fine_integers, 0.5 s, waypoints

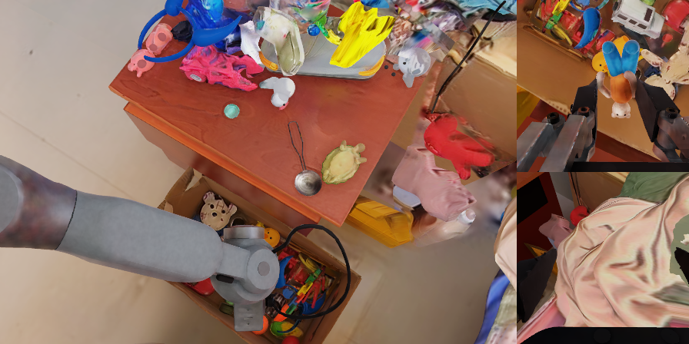R 542 -575 719, 71 38 -59, 48 -87 2, 92. L 418 -22 328, 11 -3 -99, -39 92 -7, 29. Camera 366 -47 1254, 24 11 -96, 40 -92 0
54204,-57511,71882,-25405,-6704,-12995,9220,41778,-2193,32778,-6180,29798,-753,2920

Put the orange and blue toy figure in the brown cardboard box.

54204,-57511,71882,-25405,-6704,-12995,9220,41754,-2368,19187,-6188,29827,-825,0
